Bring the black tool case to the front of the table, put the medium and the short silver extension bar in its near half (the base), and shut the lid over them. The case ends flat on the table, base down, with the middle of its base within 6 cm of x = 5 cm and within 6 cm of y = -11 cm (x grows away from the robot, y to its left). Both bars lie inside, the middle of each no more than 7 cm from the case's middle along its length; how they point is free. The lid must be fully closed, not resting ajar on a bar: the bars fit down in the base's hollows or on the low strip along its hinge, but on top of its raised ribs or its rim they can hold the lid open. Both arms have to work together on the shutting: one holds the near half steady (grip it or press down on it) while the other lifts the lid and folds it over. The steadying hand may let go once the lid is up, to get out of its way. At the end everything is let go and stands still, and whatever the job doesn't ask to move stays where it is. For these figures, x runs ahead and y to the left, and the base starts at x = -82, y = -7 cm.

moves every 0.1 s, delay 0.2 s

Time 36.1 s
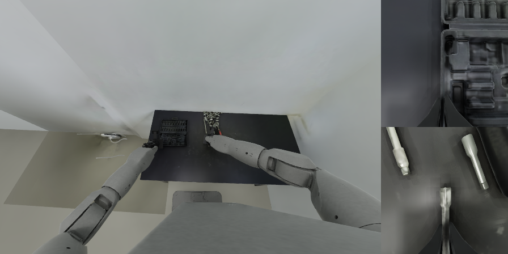C562 R536741346509594533598498478007e597628267 L435739344501584554600500499004e411636225 E500563

R497479507 L498502497
R496481506e510490509 L498501497
R496484505e508490509 L498501497
R498484508 L498501497
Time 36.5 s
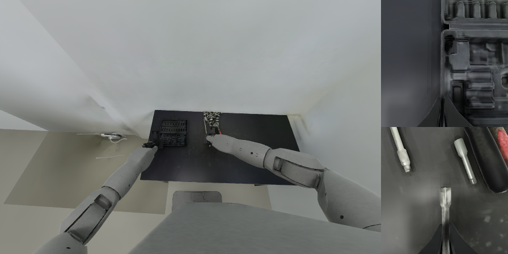C562 R537735345509594533598498478007e602625267 L435739344501584554600500499004e411636225 E500563

R498484507 L498502497
R497485506 L498501497
R497486505 L498501497
R497489505 L498501497
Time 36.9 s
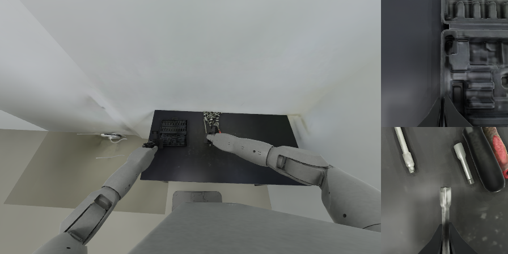C562 R537732345509594533598498479007e604623268 L435739344501584554600500499004e411636225 E500563

R496491505e503493507 L498501497
R497493505e502493507 L498501497
R496492506 L498501497
R496491507 L498501497
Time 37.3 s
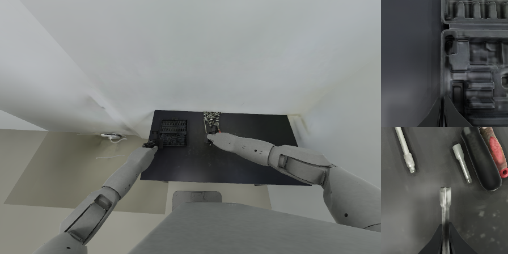C562 R537731344510594532598498478007e605622269 L435739344501584554600500499004e411636225 E500563

R496493505 L498501497
R497495503 L498501497
R499497501 L498501497
R499498501 L498501497
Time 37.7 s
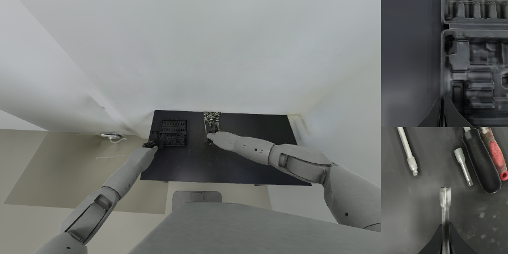C562 R537730346509594533598499478007e605622270 L435739344501584554600500499004e411636225 E500563

L498501497
L498501497
L498501497
L498501497
L498499497499500500514
L498497497499501500506
L500497496499501500518
L503497495499501500512
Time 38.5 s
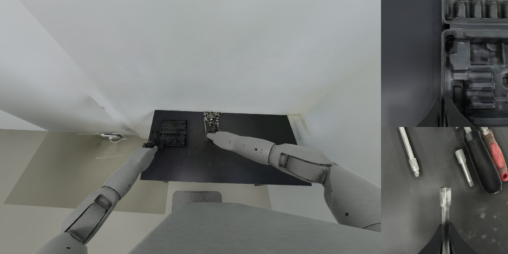C562 R537729346508594533598499478007e605622270 L434739343499585553600501500012e411636225 E500563

L504499497500501499508
L504500499
L504501500
L504503500
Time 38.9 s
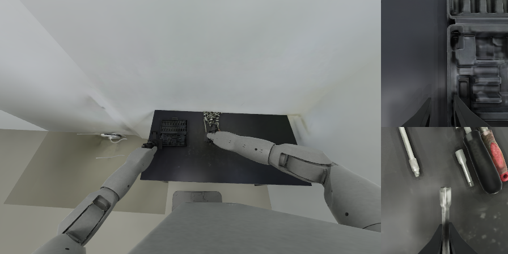C562 R537729346508594533598499478007e605622270 L433739342499585553600501499023e410636224 E500563

L504504500
L504505499
L504505497
L504505495
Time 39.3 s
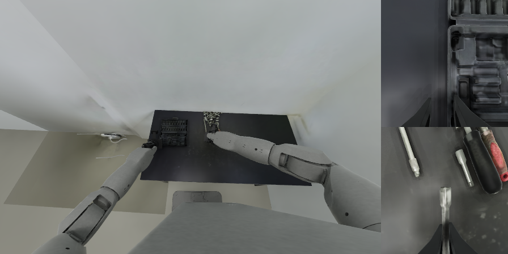C562 R537729346508594533598499478007e605622270 L433739344500584554600500499023e410636225 E500563

L504505494498500500478
L504505494498500500478
L501505494498500501491
L499505494
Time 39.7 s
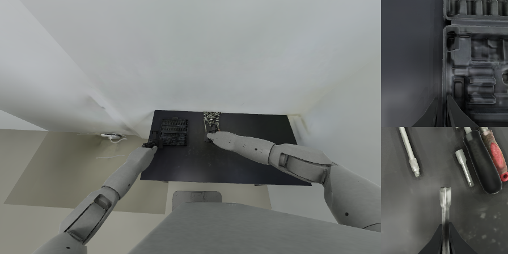C562 R537729346508594533598499478007e605622270 L434739344501584554600500499007e411636225 E500563

L498505493
L498505494
L499505493
L499505494
L498505493
L498505493
L499505493
L499505493
L498505493
L498505493
R501498493500493500494 L506504480
R502498486500486500494 L513504467498501500497
R505498489499489499494 L514505470
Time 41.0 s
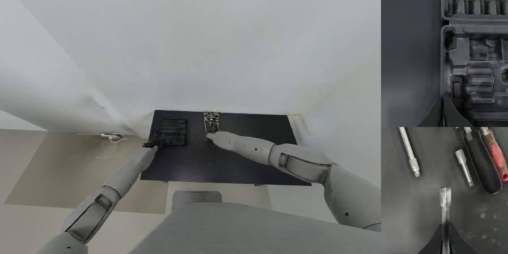C562 R536729346508594534598500479007e606621270 L435739344500584554600501499004e411636224 E500563

R509499490499490499494 L516505469498502499497
R504497489500486500494 L517504465498502499497
R502496492501489500494 L516504469498502499497
R506498491500489499494e512500490 L517504469498502499497
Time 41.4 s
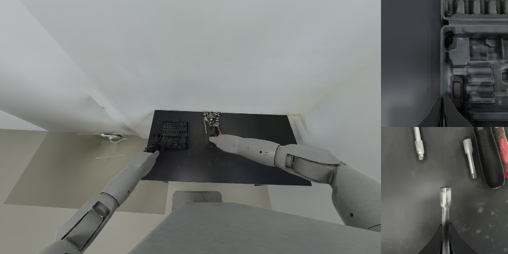C562 R536729341501594534600500496007e610619269 L438739335499584555600502499004e410636218 E500563

R504497487500485500494e514500487 L520503465498502499497
R503499487499490500494 L517504470498502499497
R507504480498489499494 L519504469498503498497
R504502481499485499494 L520503465497503499497
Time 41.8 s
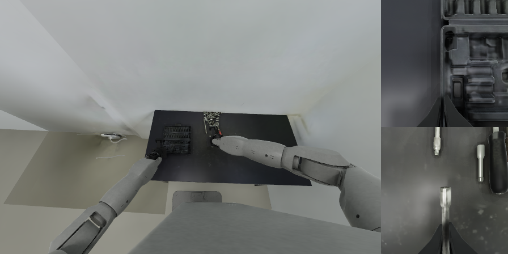C562 R537727338494594534599500516007e616618267 L444739325499583555600502498004e409636210 E500563

R502499488500489500494e510501489 L518504469497502499497e503499479
R505496494501490499494e510502487 L520503470498502498497e505500478
R503497488501486500494 L523503466498502498497
R504503472498482499494 L530503462498503498497
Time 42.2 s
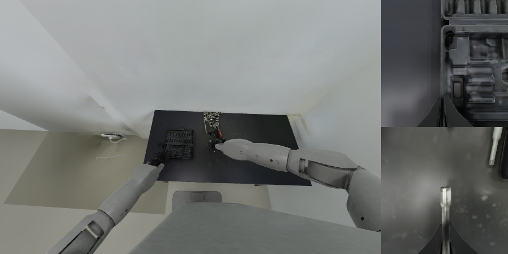C562 R537727335489593534595499532007e620616265 L447739317499584555600503497004e409636203 E500563

R507501478499482499494 L534503465498503498497
R508496486500483499494e514496489 L537503473498502498497
R506492492502483500494e513498487 L541503477498502498497
R505497485501484500494 L545503479498503497497
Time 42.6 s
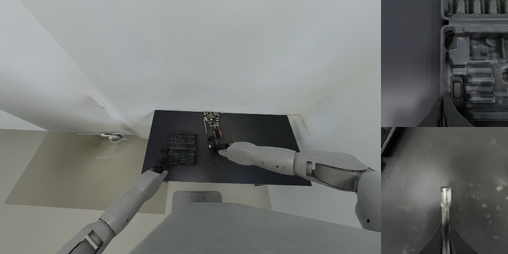C562 R538728324481594528583500556007e625615263 L455739307499583555600504496004e411636197 E500563

R506505472498482499494 L547503479497504497497
R506501477498482499494e511496491 L546503480497503497497
R500500500500500500494 L500500500500500500497 B500500500
R500500500500500500494 L500500500
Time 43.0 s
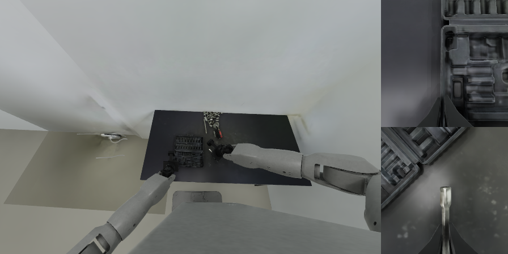C562 R539729316475594521568501573007e629613260 L465739304500583555600504495004e415638195 E500563

R497506485497495500494
R499504485497496499494 L498500499
R500498501 L497500499
R499496505 L497501499
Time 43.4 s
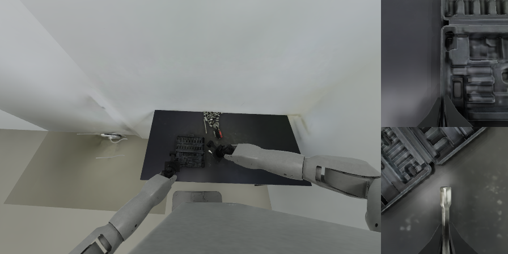C562 R539730313474595519565503576007e629614258 L467739304500583556600503494004e416639195 E500563

R500497502 L498500499
L498500498
L497500499
L497500499
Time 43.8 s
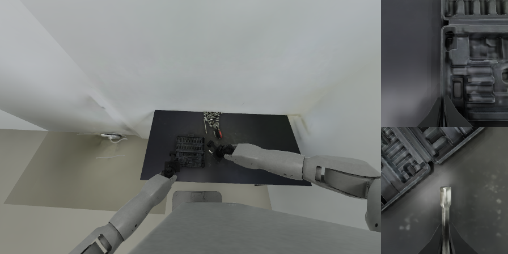C562 R539729315474595520565502576007e629614258 L467739304500583556600503495004e416638195 E500563

L498500499
R500499497501496500494 L498497499498500498497
R501498494501492500494 L499493499497500497497
R503498492500490500494 L506494496497500497497
R504497494500491500494e506500491 L515494496
R504497496501491500494e505502488 L523495496
R503500490500491501494 L530495494
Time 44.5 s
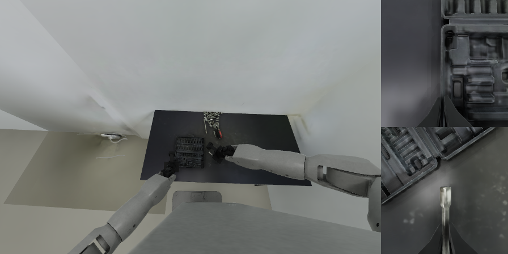C562 R539728313472594517555501584007e631613259 L467739302501585553600502495004e416638195 E500563

R504505479498490500494 L537495493501503498497
R505501488500491499494 L539495492501503497497
R503496497501491500494e504500493 L539495492500503497497
R502493501502491501494e504501491 L536494494
